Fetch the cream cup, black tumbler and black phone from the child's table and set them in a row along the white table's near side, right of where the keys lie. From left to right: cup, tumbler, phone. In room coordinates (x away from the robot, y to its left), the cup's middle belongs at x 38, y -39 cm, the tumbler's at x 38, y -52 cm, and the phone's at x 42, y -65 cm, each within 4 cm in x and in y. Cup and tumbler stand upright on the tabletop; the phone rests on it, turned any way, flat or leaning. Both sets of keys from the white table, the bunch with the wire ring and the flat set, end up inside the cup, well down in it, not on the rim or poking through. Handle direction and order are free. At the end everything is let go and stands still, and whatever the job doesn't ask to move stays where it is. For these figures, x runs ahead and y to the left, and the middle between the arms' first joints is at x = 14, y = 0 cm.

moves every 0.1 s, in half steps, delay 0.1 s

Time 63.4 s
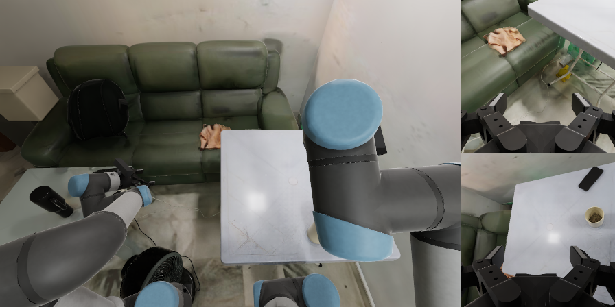C551 R552596332533580550512549414085 L396707381546568556577501436085

L247562472507460495500
L247566469508460497500
L248570465508460497500
L250574462508458497500
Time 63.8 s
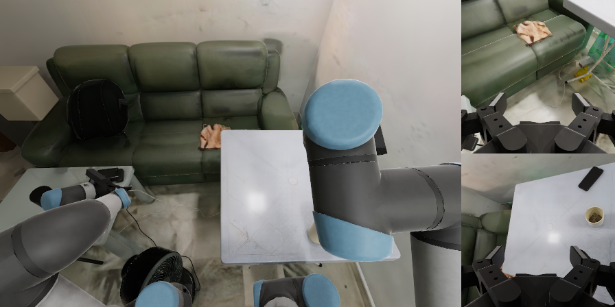C551 R552596332533580550512549414085 L366715377537566565586501450085

L252578457508458497500
L253582453508458497500
L255584450508458497500
L256588446507458498500
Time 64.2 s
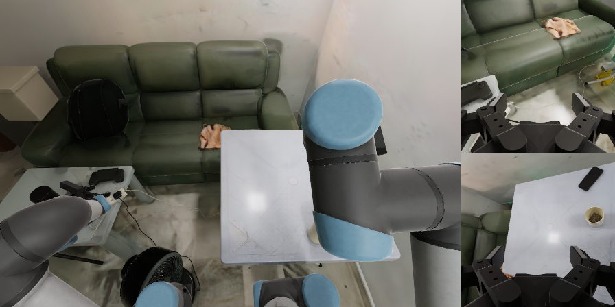C551 R552596332533580550512549414085 L337724373526563573594501466085

L258590444508460499500
L259592442508460499500
L260592441508460499500
L260594441510458498500
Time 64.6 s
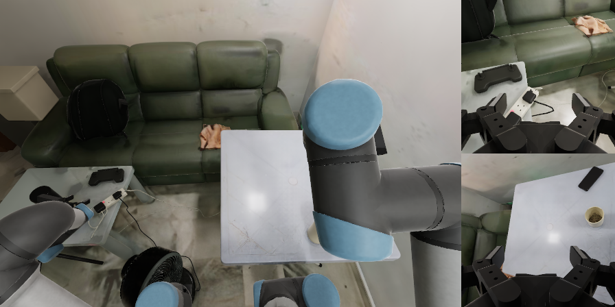C551 R552596332533580550512549414085 L305737366512560579599501484085

L266592441508460497500
L272590440508460497500
L296580445507464498500
L319570452507468498500
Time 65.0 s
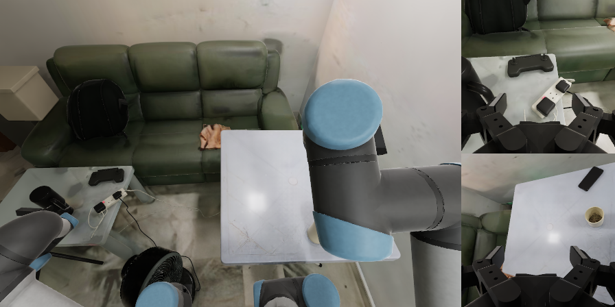C551 R552596332533580550512549414085 L278747359500558582600500500085

L358554462506476500500
L391542470503482500500
L429528478503488500500
L455518485500492500500
